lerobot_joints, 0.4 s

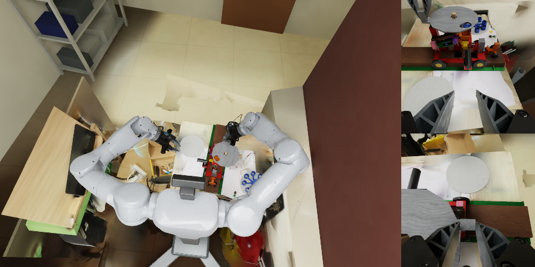R joints 21 -51 -54 -80 69 4 46, 470 -144 173, 5 50 -86, 100 -10 0, 17. L joints 33 -27 -20 -98 -35 14 -64, 369 109 191, -6 -71 -70, -100 9 0, 28. Camera -155 -47 1355, 48 3 -88, 10 -99 2
{"right_j1.pos": 21.0, "right_j2.pos": -51.3, "right_j3.pos": -53.7, "right_j4.pos": -80.1, "right_j5.pos": 69.2, "right_j6.pos": 4.4, "right_j7.pos": 46.2, "right_grip.pos": 21, "left_j1.pos": 33.0, "left_j2.pos": -27.4, "left_j3.pos": -20.2, "left_j4.pos": -98.4, "left_j5.pos": -34.6, "left_j6.pos": 14.2, "left_j7.pos": -63.5, "left_grip.pos": 34}

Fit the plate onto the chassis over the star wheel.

{"right_j1.pos": 20.3, "right_j2.pos": -51.5, "right_j3.pos": -53.7, "right_j4.pos": -79.8, "right_j5.pos": 69.2, "right_j6.pos": 4.1, "right_j7.pos": 45.7, "right_grip.pos": 0, "left_j1.pos": 33.0, "left_j2.pos": -27.4, "left_j3.pos": -20.2, "left_j4.pos": -98.4, "left_j5.pos": -34.6, "left_j6.pos": 14.2, "left_j7.pos": -63.5, "left_grip.pos": 34}
